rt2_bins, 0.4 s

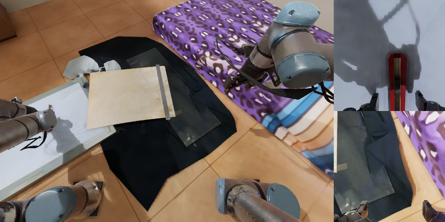R 413 -299 271, -1 0 -100, 16 -99 0, 88. L 386 659 57, 25 10 -96, -29 96 3, 61. Camera 84 9 758, 44 -2 -90, -1 -100 1

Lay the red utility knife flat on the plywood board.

0 128 128 128 128 128 128 0 129 128 130 128 128 127 254
